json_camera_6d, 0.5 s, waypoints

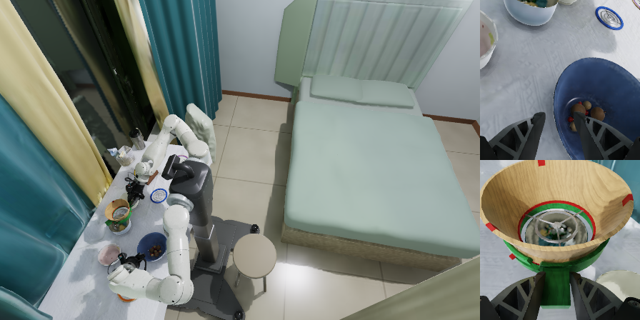R -670 267 1563, -45 87 20, -77 -50 41, 24. L -562 531 1389, -9 -5 99, 81 -58 5, 29. Camera 1519, 0 -63 -78
{"right": {"position": [-0.670, 0.267, 1.563], "rotation": [-0.454, -0.030, -0.890, -0.766, -0.497, 0.408], "gripper": 0.024}, "left": {"position": [-0.562, 0.531, 1.389], "rotation": [-0.572, -0.815, -0.094, 0.815, -0.578, 0.049], "gripper": 0.029}}

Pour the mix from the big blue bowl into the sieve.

{"right": {"position": [-0.679, 0.284, 1.567], "rotation": [-0.452, -0.034, -0.891, -0.765, -0.498, 0.407], "gripper": 0.000}, "left": {"position": [-0.565, 0.532, 1.419], "rotation": [-0.574, -0.814, -0.094, 0.814, -0.579, 0.048], "gripper": 0.030}}
